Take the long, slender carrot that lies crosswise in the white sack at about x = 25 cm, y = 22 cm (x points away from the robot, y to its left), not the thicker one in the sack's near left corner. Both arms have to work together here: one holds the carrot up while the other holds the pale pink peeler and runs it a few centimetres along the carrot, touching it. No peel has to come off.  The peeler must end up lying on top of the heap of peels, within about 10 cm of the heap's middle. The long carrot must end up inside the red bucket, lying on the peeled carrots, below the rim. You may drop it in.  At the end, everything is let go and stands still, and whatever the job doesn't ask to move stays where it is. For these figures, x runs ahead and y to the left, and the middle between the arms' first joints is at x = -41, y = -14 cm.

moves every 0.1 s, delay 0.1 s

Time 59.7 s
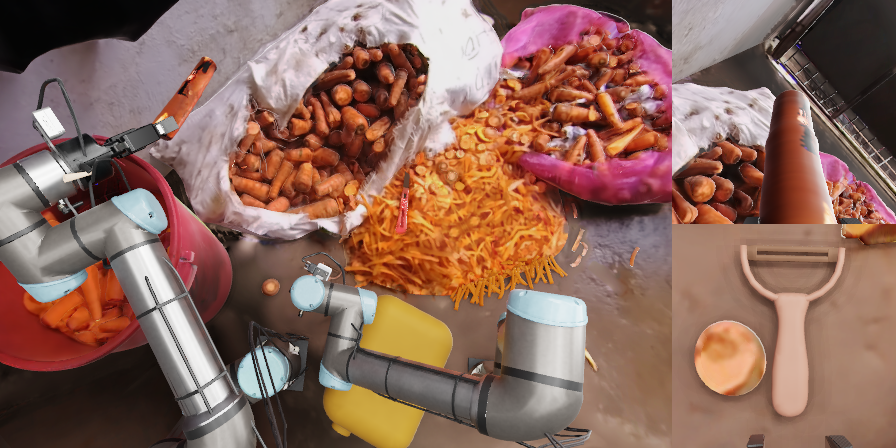C575 R483792270500600500589500455034 L427651339568537564565430472042

R502525504
R502524504
R502523504
R502521504
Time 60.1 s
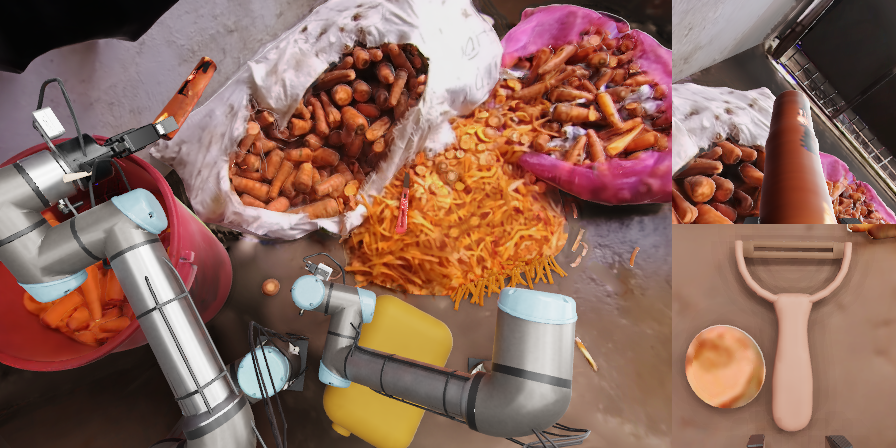C575 R483798271500600500589500454034 L427651339568537564565430472042

R502520504
R503517504
R504515504
R505513504
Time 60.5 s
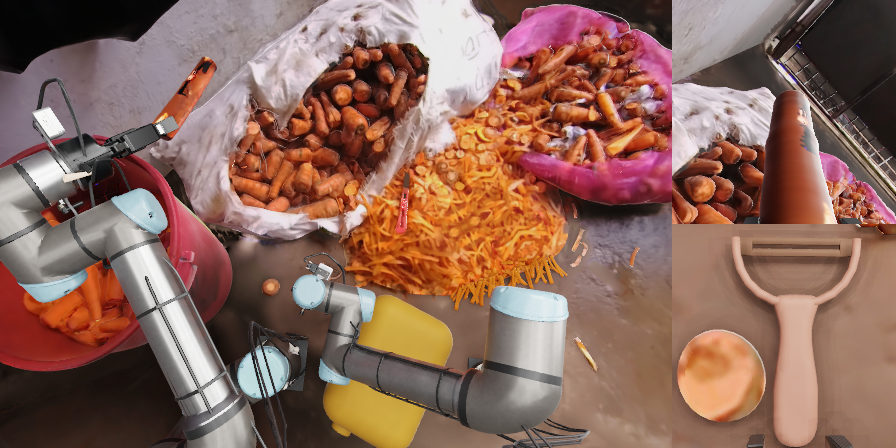C575 R483802271500600500589500454034 L427651339568537564565430472042

R505511505
R505509505
R505508505
R504507504
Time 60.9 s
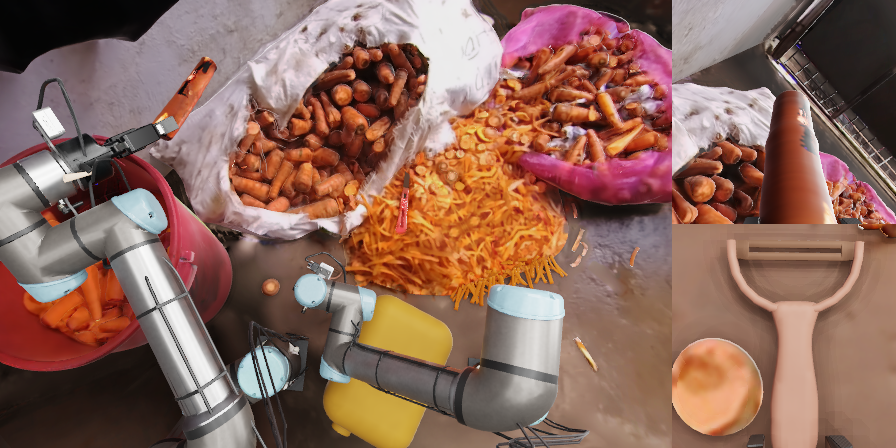C575 R484804272500600500589500454034 L427651339568537564565430472042

R504506503
R503505503500500500467
R503504502500500500467
R502504502500500500467
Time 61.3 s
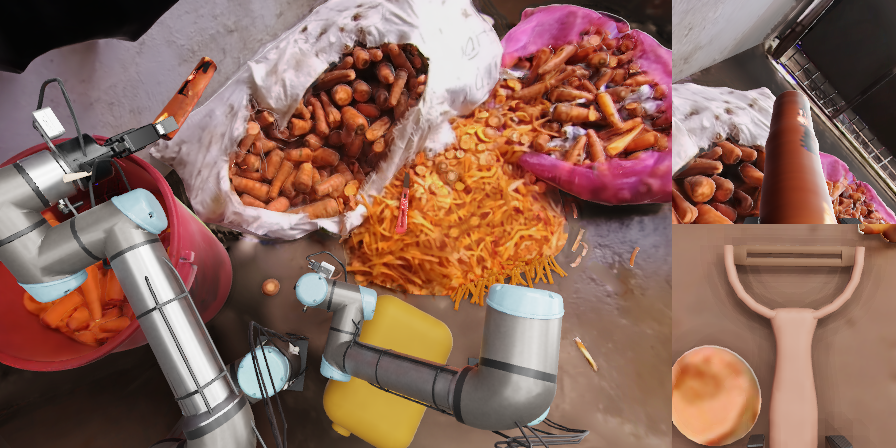C575 R484805273500600500589500454033 L427651339568537564565430472042

R502503501
R502503501500500499476
R502503501500500499476
R502501501500500499476
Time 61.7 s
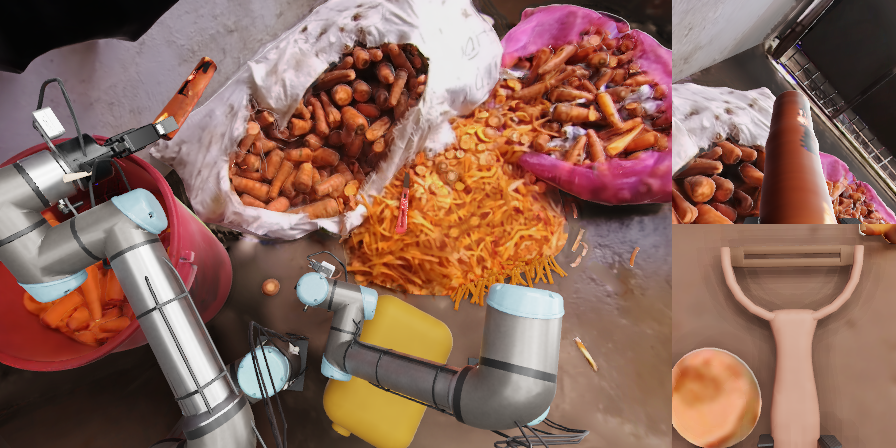C575 R484805273500600500589500454024 L427651339568537564565430472042

R502499501
R502496501
R502493501
R502489500
R500484500
R499479500
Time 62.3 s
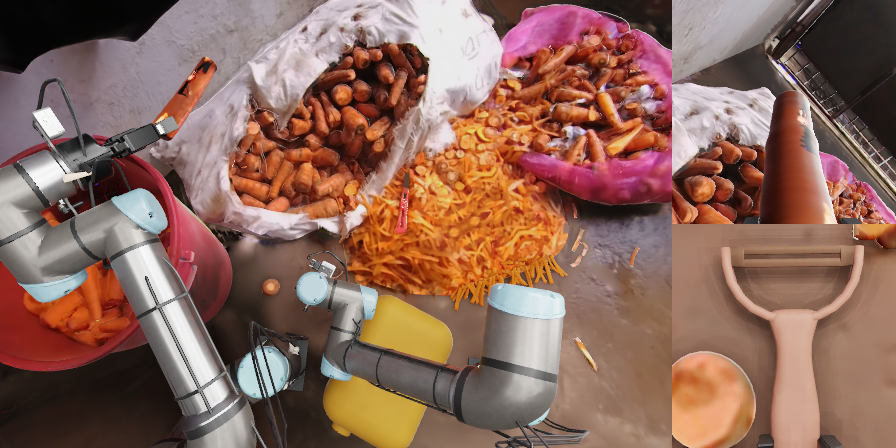C575 R485804273501600499589499454024 L427651339568537564565430472042

R499477500
R499475500
R499474500
R499480500
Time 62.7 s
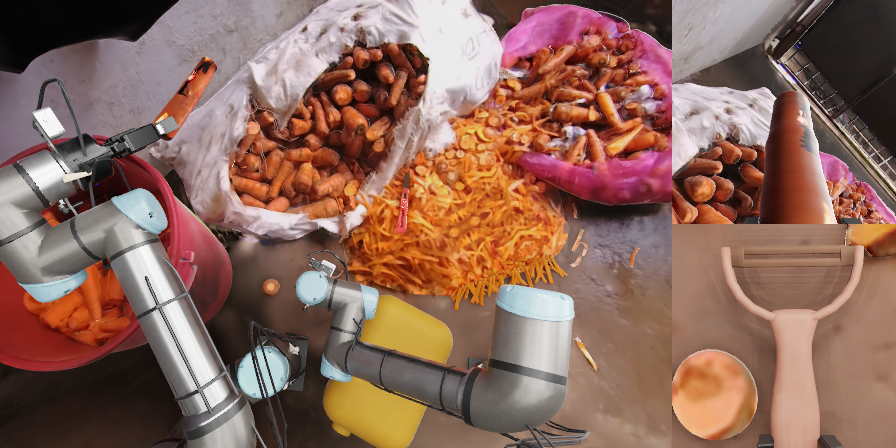C575 R485800273501600499589499454024 L427651339568537564565430472042

R499485500
R499491500
R498494500
R498496500
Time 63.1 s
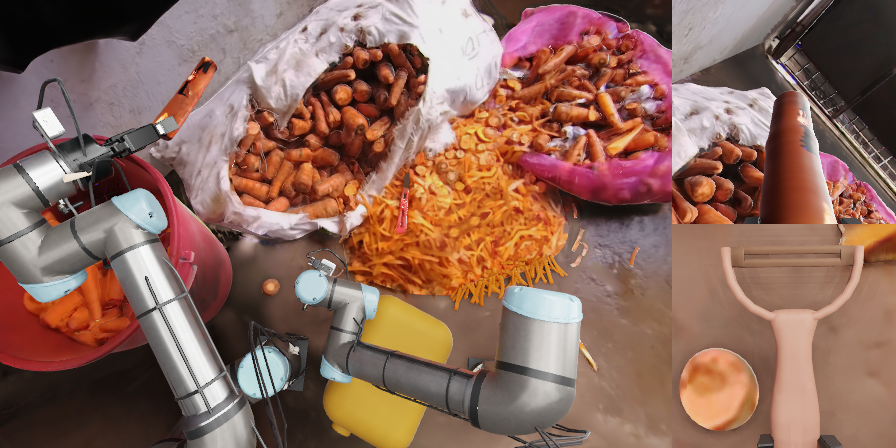C575 R485796273501600499589499454024 L427651339568537564565430472042

R498497500
R499497500
R499498500
hold
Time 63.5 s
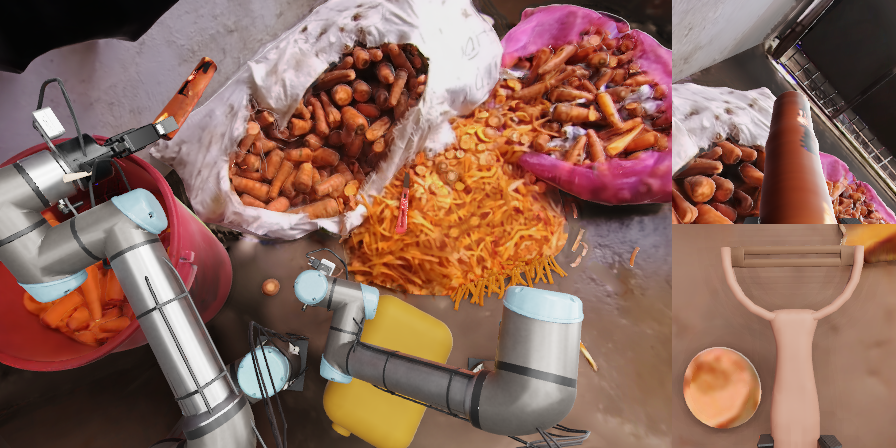C575 R485795273501600500589499454024 L427651339568537564565430472042

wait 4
R492495504499501503490
R468477514497502512490
R435446531494504525490
R402405554492504541490
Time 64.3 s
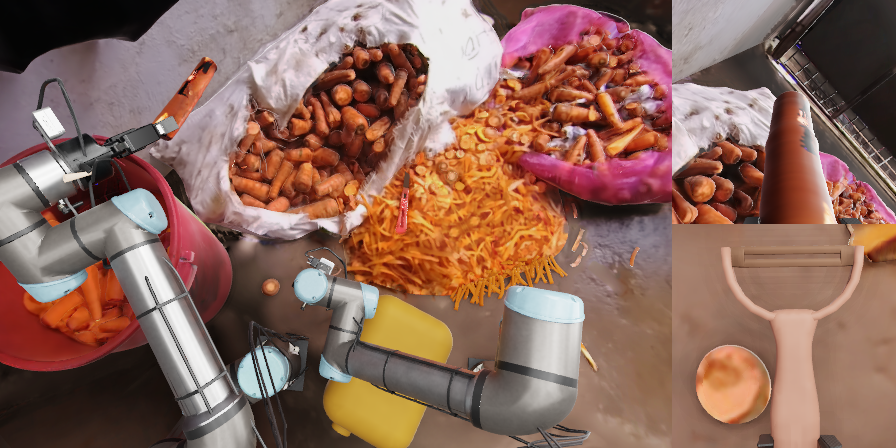C575 R482793274497600499588502453024 L427651339568537564565430472042

R415415549493503536490
R403374570494502547490
R430400556497501536490
R426354577500499547490
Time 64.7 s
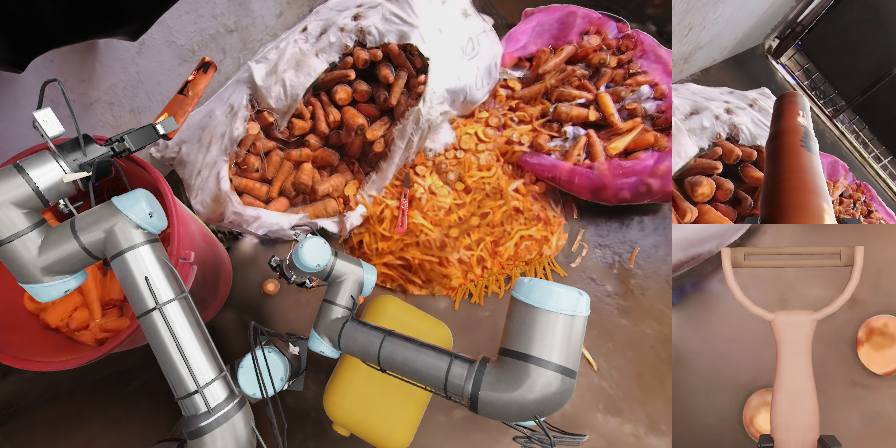C575 R460771287465594494582527449024 L427651339568537564565430472042

R448383561501499537490
R465411546501498527490
R469369563505496537490
R479396549505497529490
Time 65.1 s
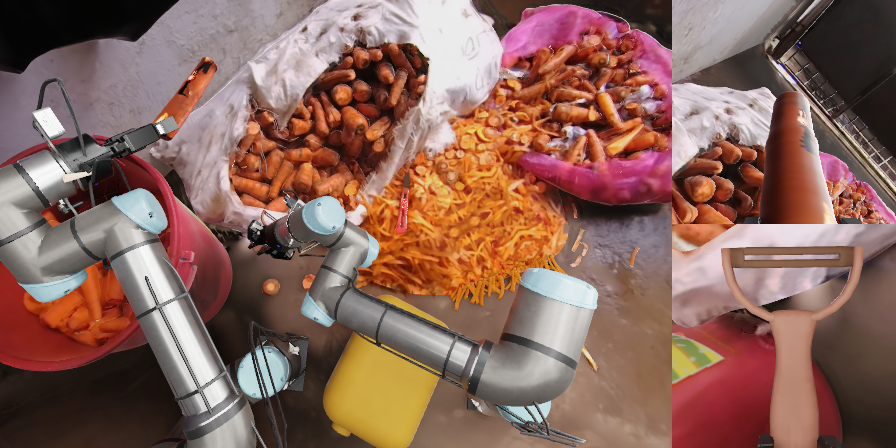C575 R446742302438578494569552450024 L427651339568537564565430472042

R487340569511494543490
R494371554510495534490
R499402540508496526490
R515371547514494532490
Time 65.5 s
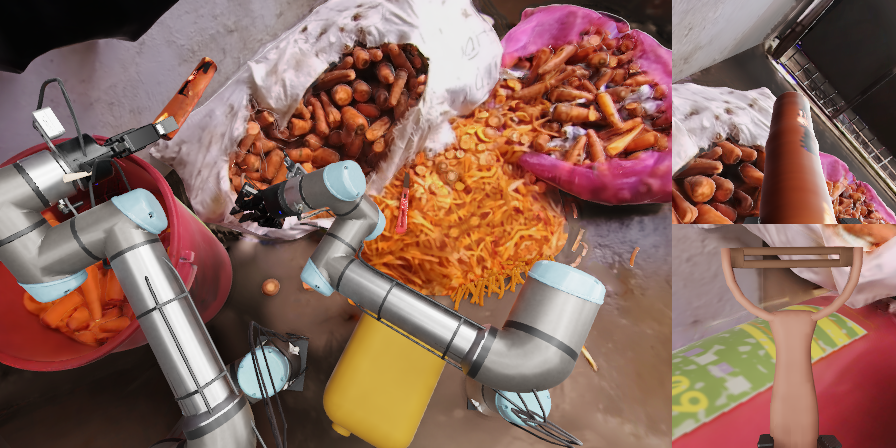C575 R442710316418556496552573456024 L427651339568537564565430472042

R515401535512495525490
R532363542519493533490
R529394531515494525490
R543377529520493529490
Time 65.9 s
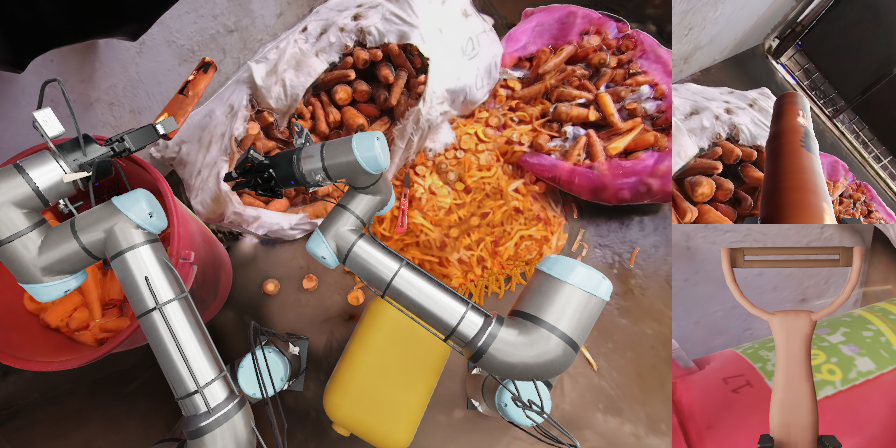C575 R445683326407536497535588467024 L427651339568537564565430472042

R550382523522493527490
R547400517520494523490
R536429511515496517490
R523458506509497510490
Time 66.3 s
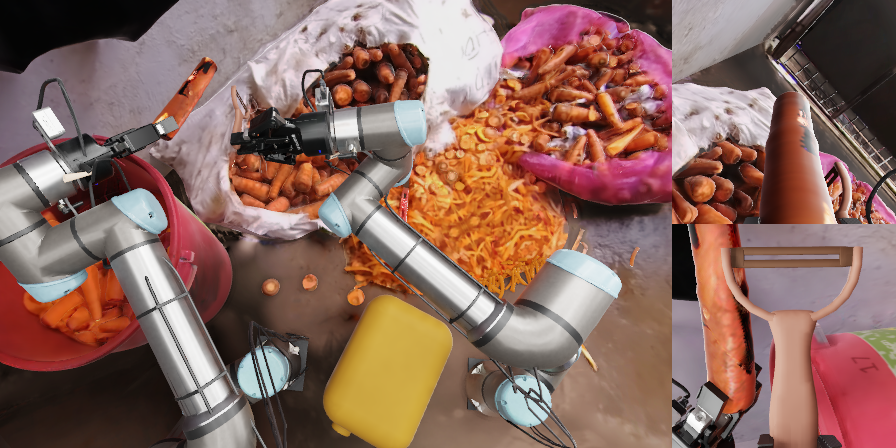C575 R456654331401515496515597484024 L427651339568537564565430472042

R512480504505498505490
R505492503502499502490
R502498502
hold
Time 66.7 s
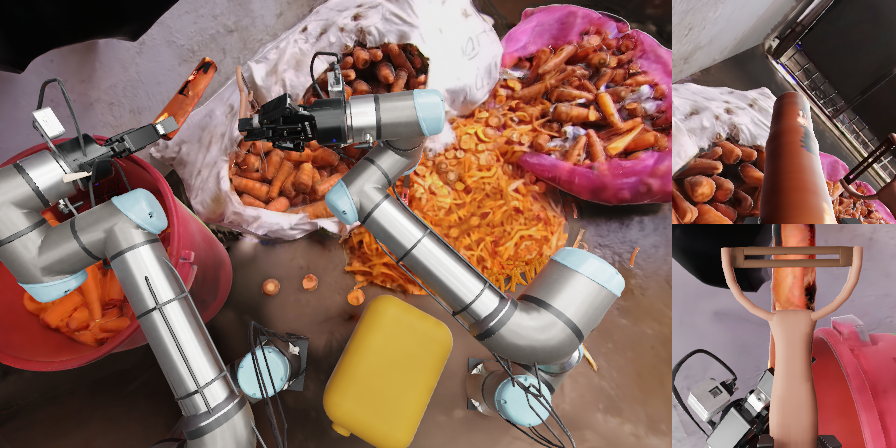C575 R460646332401509495509599490024 L427651339568537564565430472042

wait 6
R494501502
R489502505
R489502505
R486502507
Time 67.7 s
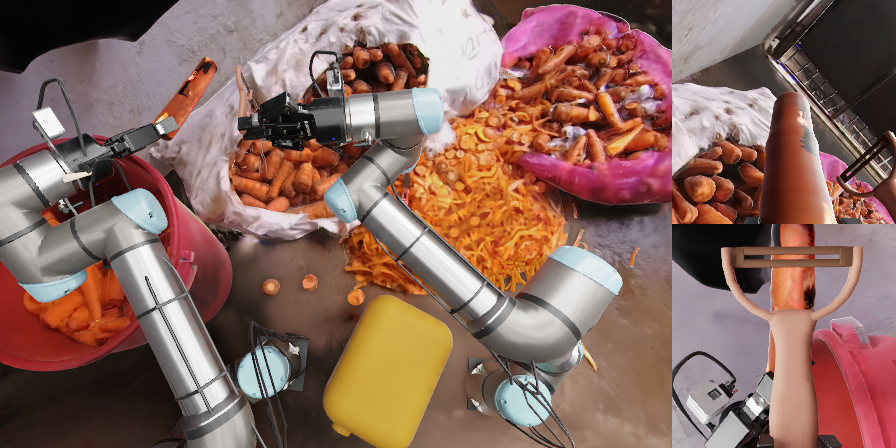C575 R459647333401509495509599490024 L427651339568537564565430472042

R484503507
R482504508
R480505509
R479505510
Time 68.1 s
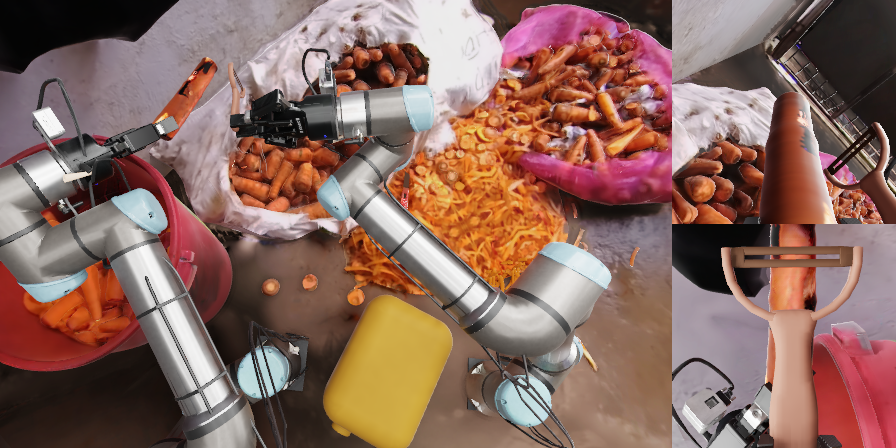C575 R455648335401509495509599490024 L427651339568537564565430472042

R479505510
R479505510
R479504510
R481503509
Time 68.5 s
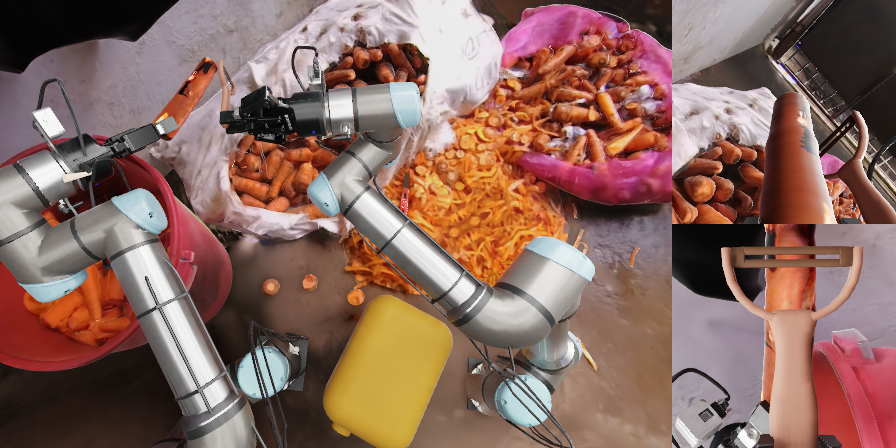C575 R451649338401509495509599490024 L427651339568537564565430472042

R483502508
R485502505
R486501503
R487500499
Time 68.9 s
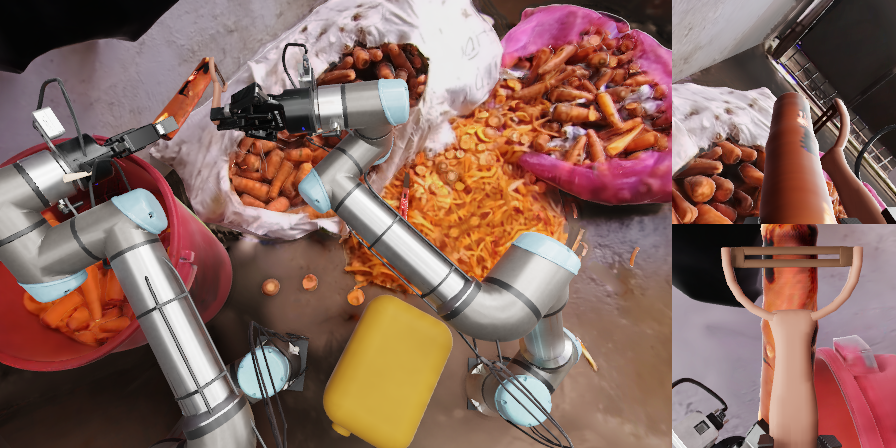C575 R446650340401509495509599490024 L427651339568537564565430472042

R488500497
R489500494
R490500491
R490499488
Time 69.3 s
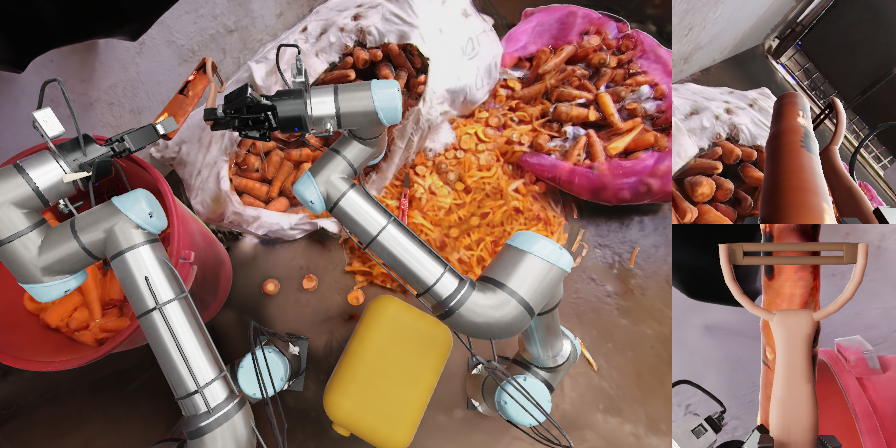C575 R444650339401509495509599490024 L427651339568537564565430472042

R491499487
R491498485
R492496484
R492496484
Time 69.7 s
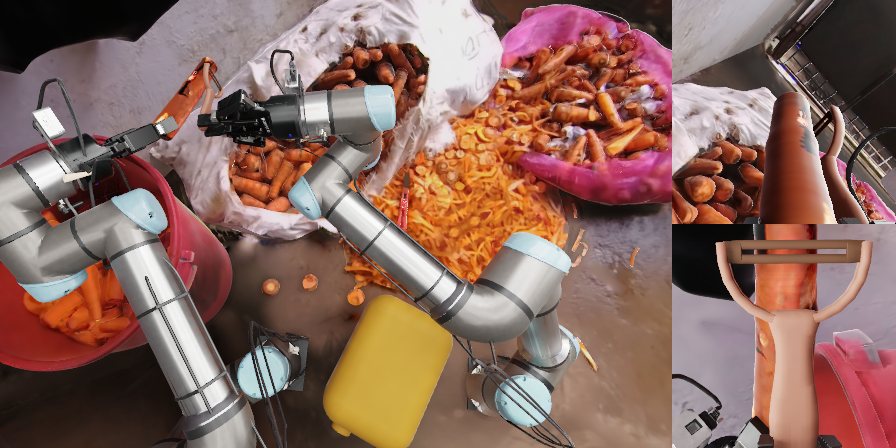C575 R441651337401509495510599490024 L427651339568537564565430472042

R492496484
R493496485
R493496485
R493496485
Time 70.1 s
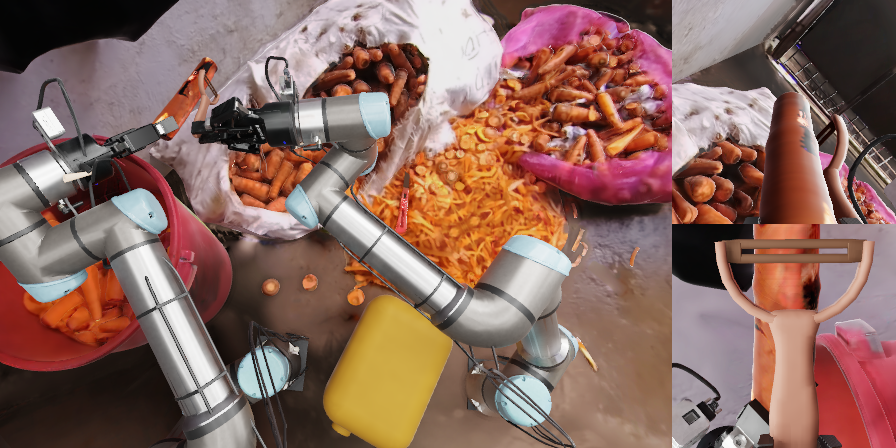C575 R439651333401509495510599490024 L427651339568537564565430472042

R493496485
R497496489
R501496492
R507495495
